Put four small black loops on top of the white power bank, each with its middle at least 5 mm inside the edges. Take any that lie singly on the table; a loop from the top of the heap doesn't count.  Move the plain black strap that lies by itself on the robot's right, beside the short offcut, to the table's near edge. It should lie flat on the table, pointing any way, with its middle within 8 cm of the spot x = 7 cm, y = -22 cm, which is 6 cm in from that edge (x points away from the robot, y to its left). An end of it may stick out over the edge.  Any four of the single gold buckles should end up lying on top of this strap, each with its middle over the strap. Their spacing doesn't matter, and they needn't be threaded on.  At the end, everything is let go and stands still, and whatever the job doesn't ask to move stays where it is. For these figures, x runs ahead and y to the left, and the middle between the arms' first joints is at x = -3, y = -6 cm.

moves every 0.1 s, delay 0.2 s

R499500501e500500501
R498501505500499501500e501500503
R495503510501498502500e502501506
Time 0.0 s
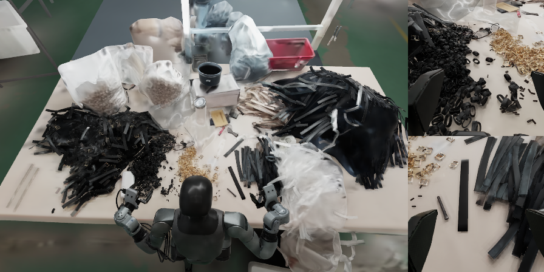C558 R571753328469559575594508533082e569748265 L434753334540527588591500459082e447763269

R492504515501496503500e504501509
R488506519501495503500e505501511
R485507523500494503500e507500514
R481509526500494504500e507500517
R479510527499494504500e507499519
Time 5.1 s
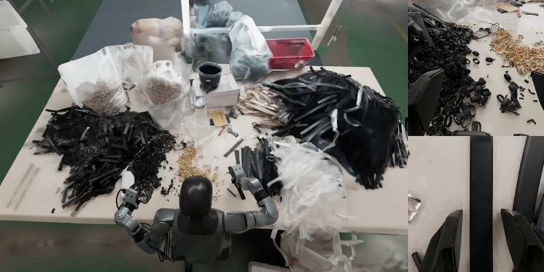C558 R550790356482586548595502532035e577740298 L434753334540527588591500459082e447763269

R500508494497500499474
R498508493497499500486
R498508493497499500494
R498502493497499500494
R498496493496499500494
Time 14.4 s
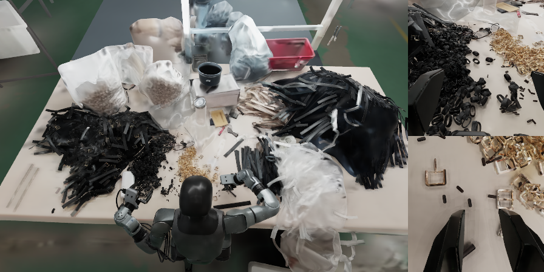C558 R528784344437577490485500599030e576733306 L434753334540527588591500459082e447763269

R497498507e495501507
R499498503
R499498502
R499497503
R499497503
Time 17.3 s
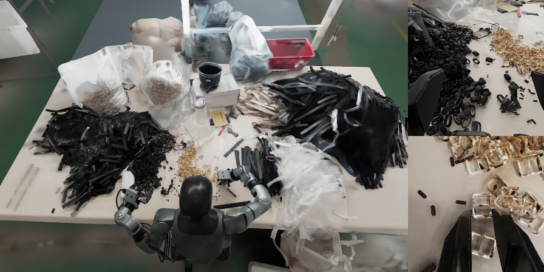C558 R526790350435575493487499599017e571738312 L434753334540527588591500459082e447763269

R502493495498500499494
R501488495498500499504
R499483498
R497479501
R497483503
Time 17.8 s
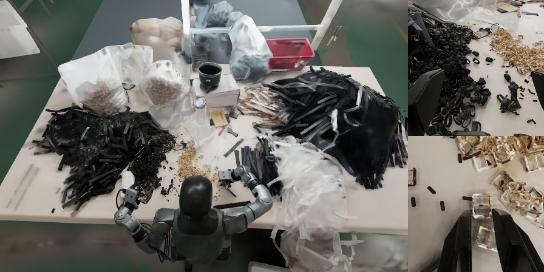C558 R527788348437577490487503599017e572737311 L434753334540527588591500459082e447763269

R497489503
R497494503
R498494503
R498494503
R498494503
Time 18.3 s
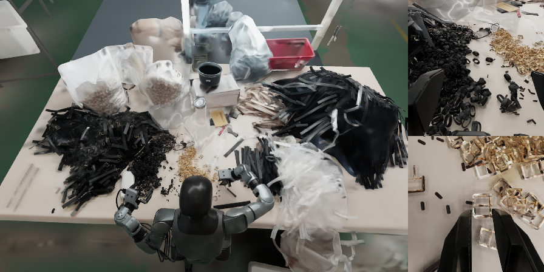C558 R527785348437577489487503599017e573735311 L434753334540527588591500459082e447763269

R499496503
R500498502
hold
hold
hold
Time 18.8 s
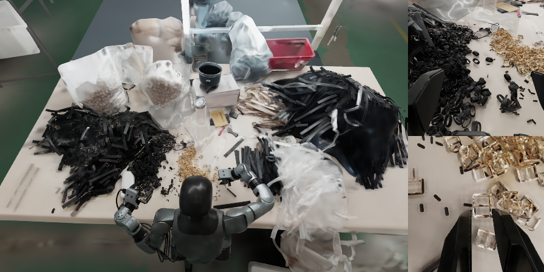C558 R526784349436576490487502599017e573734311 L434753334540527588591500459082e447763269

hold
R501501495501497499500e502497498
R504503480503490496500e507489494
R506506457504480494500e513479489
R507507434502474496500e515471483
R504504420498474500500e514470480
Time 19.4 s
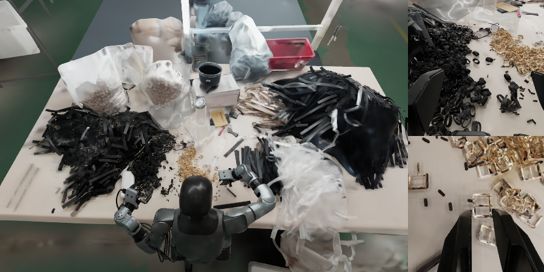C558 R528784344440579488478498598017e575731309 L434753334540527588591500459082e447763269

R500500419493479504500e511474480
R497498438492486505500e506483486
R496500463494492504500e503493494
R498502482496497502500
R501503492
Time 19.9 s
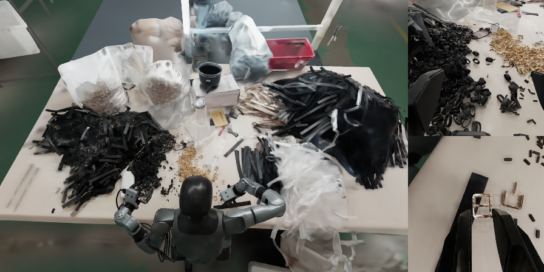C558 R529783318443577470453500588017e580720303 L434753334540527588591500459082e447763269

R501503494
R501503495
R502503495
R501502496
R501502497
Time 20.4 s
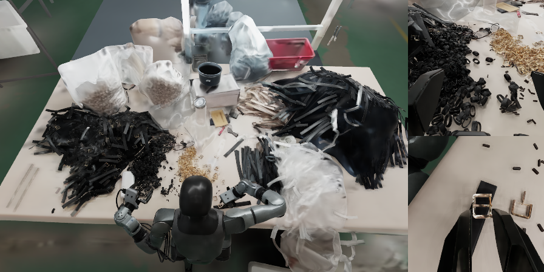C558 R529783317443576469453500588017e580720302 L434753334540527588591500459082e447763269

R501501498
hold
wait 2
R502504501
R504507503
R504508504
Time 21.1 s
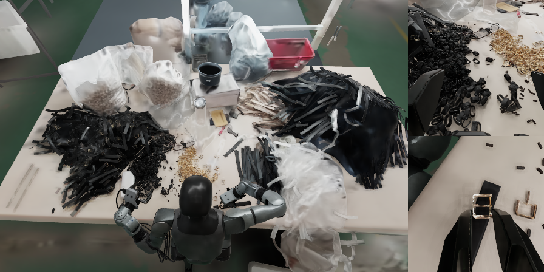C558 R529783316443576468453501588017e580721302 L434753334540527588591500459082e447763269

R502508503
R501508501
R500507501
R500507501
R500506501
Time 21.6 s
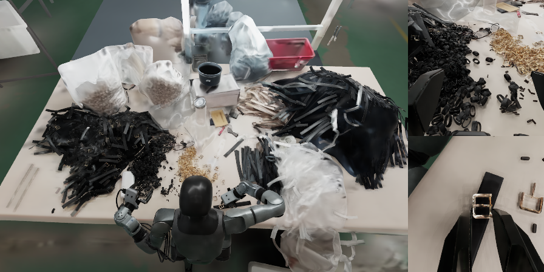C558 R530787317443576468453502588017e580723303 L434753334540527588591500459082e447763269

R500505500501500500514
R500502501501500500511
R499495500500499500506
R499488500
R498485500500500501509
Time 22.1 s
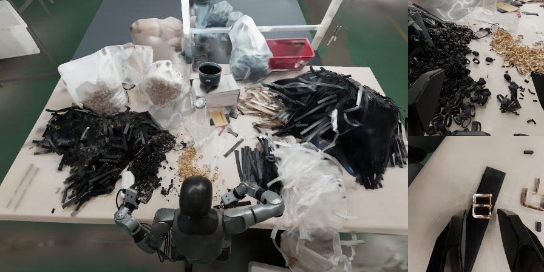C558 R530788317444576469453501588028e579723303 L434753334540527588591500459082e447763269

R498485502500501501509
R497490502500501501505
R498494503
R498497502
R498497503
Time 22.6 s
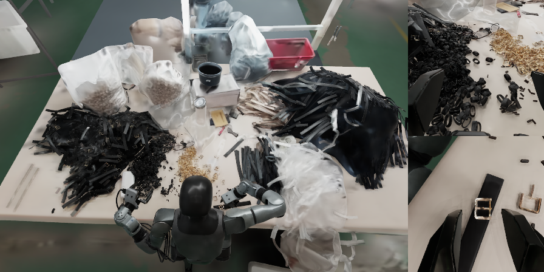C558 R530784317444576468452502588036e580721302 L434753334540527588591500459082e447763269

R499498503
R499498503
R499498502
R499499502
hold
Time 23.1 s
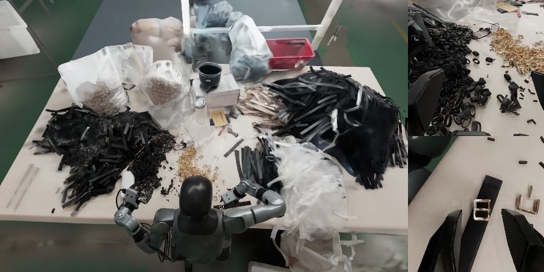C558 R530784317444576468453502588036e580721303 L434753334540527588591500459082e447763269

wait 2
R499501511501505500500e499501502
R499502537502519499500e498504506
R501502567502535499500e495507512
R505500584501546500500e493509515
R508497581499545501500e492509515
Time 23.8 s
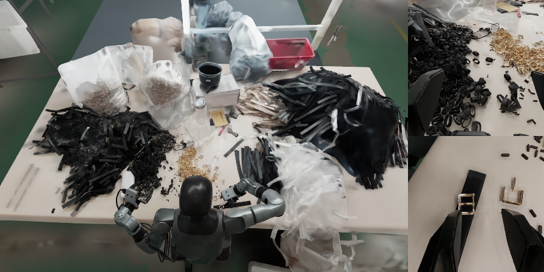C558 R530784328439577480469500595036e579722304 L434753334540527588591500459082e447763269

R510497559498535501500e494506511
R507497532499519501500e497503506
R504498513500507500500
R501498505
R500499503
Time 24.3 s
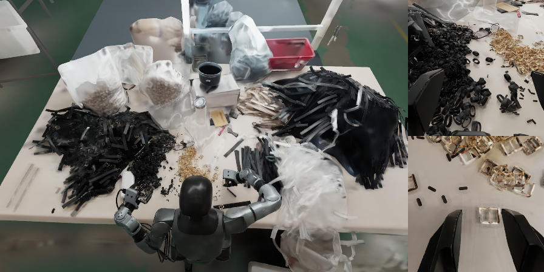C558 R533784349436576506513503599036e577724309 L434753334540527588591500459082e447763269

R500498503
R500498503
R500499502
hold
hold
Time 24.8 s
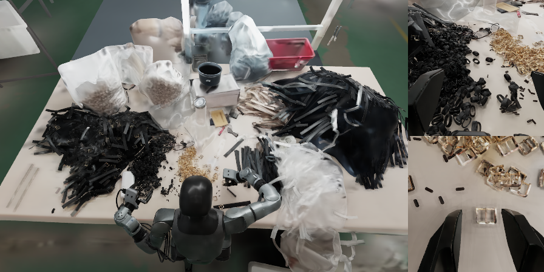C558 R532784350436576507513502599036e577725309 L434753334540527588591500459082e447763269

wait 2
R502504504501503500500
R505508507501506500500
R505507506500505500500
R503508503
R500510501
R500512499
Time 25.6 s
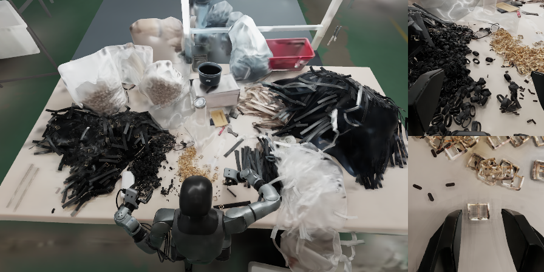C558 R534786352437577510518501598036e576726309 L434753334540527588591500459082e447763269

R502513499
R503510498
R502509498
R502508497
R502508497
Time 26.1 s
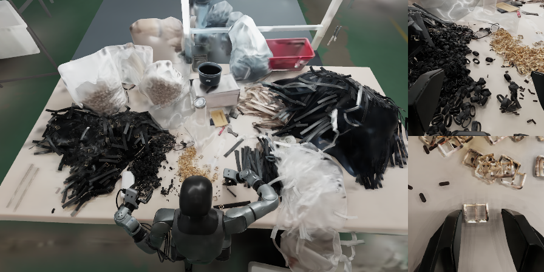C558 R533789353436576511518501598036e576728310 L434753334540527588591500459082e447763269

R502507496
R503507495498500498480
R503507495498500498480
R503506494498500498488
R503506494497500498494
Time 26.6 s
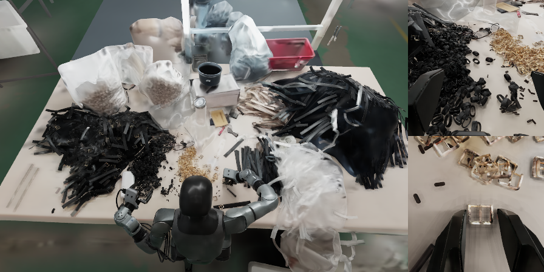C558 R533790354435575513519499598022e575729310 L434753334540527588591500459082e447763269

R503500494497500498494
R503494494497500498494
R502488495498500499504
R500484499
R497479501
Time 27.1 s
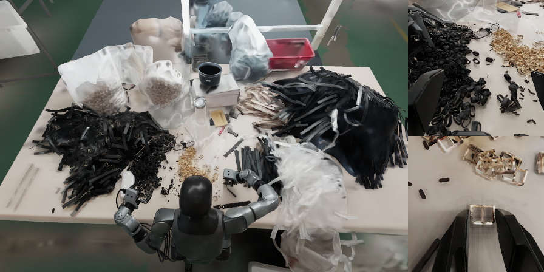C558 R534789352437577510518502598022e576728310 L434753334540527588591500459082e447763269

R497483503
R497489503
R497494503
R498494504
R498494504
